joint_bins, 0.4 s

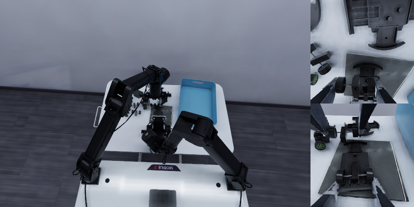R joints 66 136 55 36 57 39, 302 26 14, 91 1 -42, 1 -100 0, 49. L joints -32 145 121 -69 1 -36, 398 48 45, -8 0 -100, 7 -100 0, 50. Camera -169 36 938, 54 1 -84, 4 -100 1

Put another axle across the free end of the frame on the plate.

128 128 128 128 128 128 122 125 134 133 129 129 129 115
